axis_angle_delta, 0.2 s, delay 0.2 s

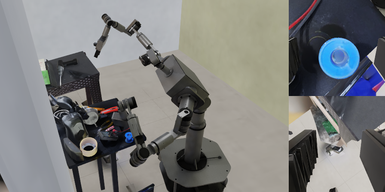R 697 -556 222, 39 -14 -91, -35 -94 0, 41. L 570 237 84, -18 -37 -91, -90 44 -1, 72. Base. Camera 742 1563 1246, -16 -81 -56, -98 20 0

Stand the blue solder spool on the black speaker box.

right position: 0.0 0.0 0.0; rotation: 0.63 0.34 -0.70 0.1; gripper: 4.0
left position: -0.1 0.3 -1.9; rotation: 0.56 0.81 0.16 0.1; gripper: 7.2
